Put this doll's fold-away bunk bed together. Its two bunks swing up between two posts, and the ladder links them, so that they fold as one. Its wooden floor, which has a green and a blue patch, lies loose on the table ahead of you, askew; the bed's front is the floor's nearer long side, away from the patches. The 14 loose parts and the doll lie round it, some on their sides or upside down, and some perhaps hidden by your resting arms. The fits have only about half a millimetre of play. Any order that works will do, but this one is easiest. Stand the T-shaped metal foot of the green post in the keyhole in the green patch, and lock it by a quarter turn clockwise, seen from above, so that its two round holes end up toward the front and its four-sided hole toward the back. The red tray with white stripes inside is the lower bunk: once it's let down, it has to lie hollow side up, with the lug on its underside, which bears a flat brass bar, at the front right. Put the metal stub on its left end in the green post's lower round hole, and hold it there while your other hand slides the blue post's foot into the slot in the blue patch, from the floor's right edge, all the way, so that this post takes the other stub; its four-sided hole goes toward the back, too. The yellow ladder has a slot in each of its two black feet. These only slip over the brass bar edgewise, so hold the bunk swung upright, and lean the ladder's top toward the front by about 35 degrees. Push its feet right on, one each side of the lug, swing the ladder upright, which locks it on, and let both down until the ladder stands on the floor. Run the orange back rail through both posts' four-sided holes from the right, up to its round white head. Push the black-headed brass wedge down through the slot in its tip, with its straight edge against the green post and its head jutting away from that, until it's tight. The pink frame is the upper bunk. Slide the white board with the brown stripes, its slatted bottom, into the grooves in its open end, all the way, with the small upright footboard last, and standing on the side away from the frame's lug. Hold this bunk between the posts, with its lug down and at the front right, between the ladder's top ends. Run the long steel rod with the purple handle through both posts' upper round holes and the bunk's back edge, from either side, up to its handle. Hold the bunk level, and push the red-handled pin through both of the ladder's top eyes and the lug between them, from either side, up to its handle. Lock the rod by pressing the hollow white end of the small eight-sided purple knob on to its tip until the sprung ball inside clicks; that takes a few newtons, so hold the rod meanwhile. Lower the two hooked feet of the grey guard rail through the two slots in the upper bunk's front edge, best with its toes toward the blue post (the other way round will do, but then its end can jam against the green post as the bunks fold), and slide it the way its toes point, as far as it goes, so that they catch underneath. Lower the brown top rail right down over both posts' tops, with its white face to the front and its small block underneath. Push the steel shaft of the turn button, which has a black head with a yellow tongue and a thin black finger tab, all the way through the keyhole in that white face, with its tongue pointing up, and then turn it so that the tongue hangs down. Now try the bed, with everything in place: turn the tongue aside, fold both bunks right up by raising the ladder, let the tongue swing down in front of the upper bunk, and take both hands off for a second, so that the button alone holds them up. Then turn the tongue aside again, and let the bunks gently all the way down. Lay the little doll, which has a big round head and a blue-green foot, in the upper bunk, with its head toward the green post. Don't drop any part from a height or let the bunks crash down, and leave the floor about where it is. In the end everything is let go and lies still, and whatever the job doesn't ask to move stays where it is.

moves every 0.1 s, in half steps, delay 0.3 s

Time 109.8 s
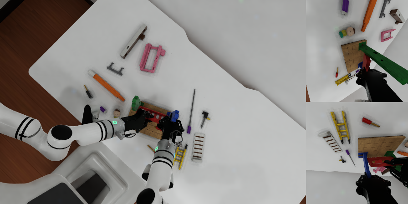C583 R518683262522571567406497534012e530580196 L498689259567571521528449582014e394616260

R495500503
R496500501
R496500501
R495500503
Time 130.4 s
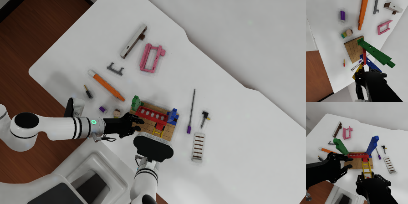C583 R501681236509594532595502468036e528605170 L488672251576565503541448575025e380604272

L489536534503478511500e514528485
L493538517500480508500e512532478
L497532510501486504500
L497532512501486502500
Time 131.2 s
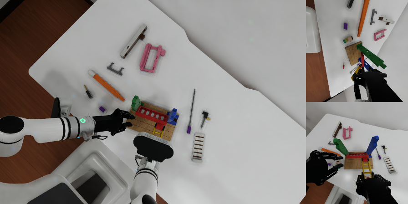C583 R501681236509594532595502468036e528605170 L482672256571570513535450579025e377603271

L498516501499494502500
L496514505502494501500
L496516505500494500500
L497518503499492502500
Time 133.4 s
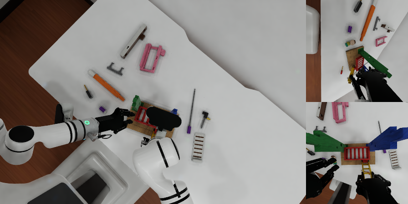C583 R501691236497600497595502468036e522599189 L481678259567571521528450582025e378610264

R509492529
R504496522
R504498518
R504498516
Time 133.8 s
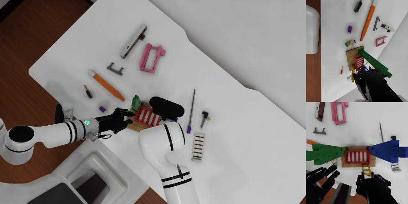C583 R502689241495600494595503468036e520595196 L481678259567571521528450582025e378610264

R505500518
R501500511
R502500509e497486512
R503502511e496484515
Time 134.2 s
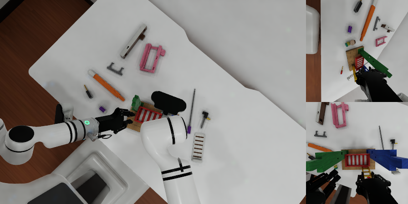C583 R504689244496600495595502468036e518593198 L481678259567571521528450582025e378610264

R503500511
R502500507
R498502501
hold
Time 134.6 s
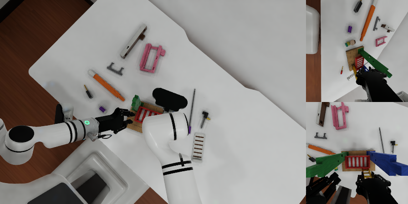C583 R504689247496600495594503467036e517591201 L481678259567571521528450582025e378610264

hold
hold
hold
R499500498499500502514
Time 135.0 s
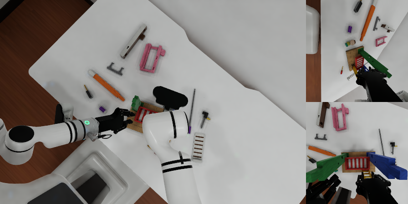C583 R505689248496600495595502467036e517591201 L481678259567571521528450582025e378610264

R499500498499500502507
hold
hold
hold
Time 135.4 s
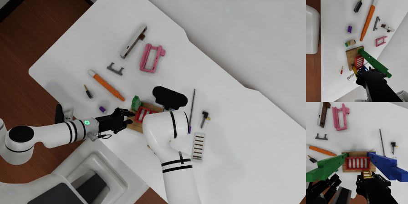C583 R504689248495600495595503468043e517591201 L481678259567571521528450582025e378610264

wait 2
R502478501500500500505 L485508517499502510500
R501456502500500500505 L470516533499504520500
R516442496506498500500 L467514553499506525500
R528440487511496499500 L465516553498508529500
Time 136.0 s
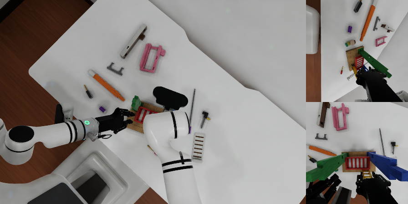C583 R504688247495600495594503467044e518590201 L480679259566572520529451582025e379609265

R533456484509498498500 L475510545501506521500
R544478477515496498500 L480508542502504517505
R553490465521494499500 L475512539499504520505
R563496453521496499500 L476510543498506522500
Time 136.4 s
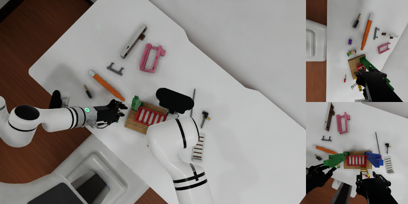C583 R507678246495600499595505469047e526587195 L473683266553584516540460582025e384600277

R563498453523496500500 L475508545498506522500
R563498453523496498500 L477508546498504522500
R560498454521498498500 L478510544499504520500
R558496456521496499500 L478512542497506520500
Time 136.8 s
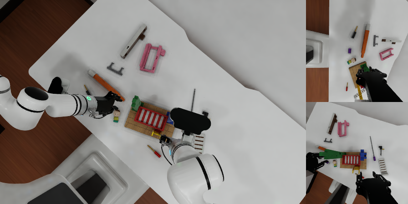C583 R517675239494599514596509474047e537588178 L466687273539591512548469582030e391592285

R560496454523496498500e509480382 L474512543496506522500e544454522
R558496454523498498500 L478510544497504520500e543460516
R555498451519498499500 L476512549496504522506
R551498456517500498500 L472516550496504524506
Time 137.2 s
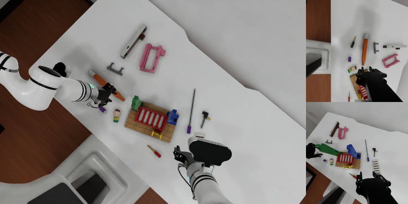C583 R528674231494595531597512481047e542588154 L460690280523597507556481580030e398583291

R538500467515502500500 L481512540497502520500
R525500476510502501500 L487516524496502514500
R519500484506500500500 L491522516498502508500
R518500488504500499500 L490522514498500508500
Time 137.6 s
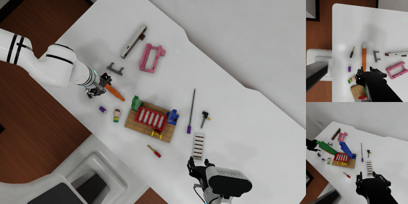C583 R539673223494590544598513486047e541584136 L453694289506600503562493579035e406578292

R513498489504502501500 L494518509498502506500
R508498494 L498510506
R505500497 L502510501
L502512499
